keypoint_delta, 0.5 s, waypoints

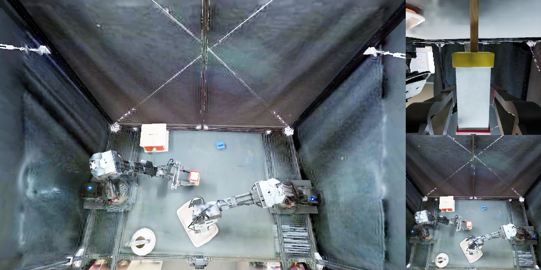R 26 1077 -9, 14 93 -34, -96 5 -26, 36. L -34 1021 242, 98 10 -15, 15 -1 99, 43. Camera 1144, 2 90 44, 100 -2 0

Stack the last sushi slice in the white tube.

R493417554450504487518499510 L500496500494499458506499542
